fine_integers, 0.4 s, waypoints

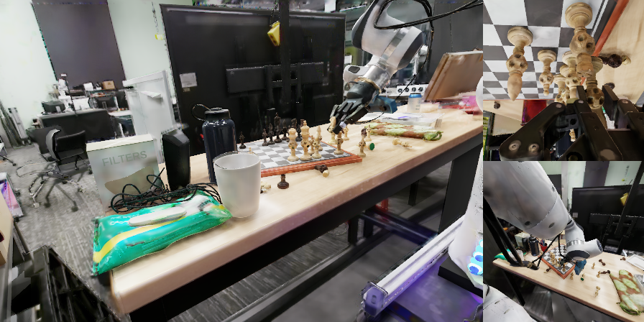R 403 -44 109, 17 68 -72, -96 27 4, 25. Camera -70 582 273, 82 -48 -31, -53 -84 -9
40323,-4407,10852,-14749,19870,6391,2479

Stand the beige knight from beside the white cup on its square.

41509,-4429,10106,-14773,19604,5992,3
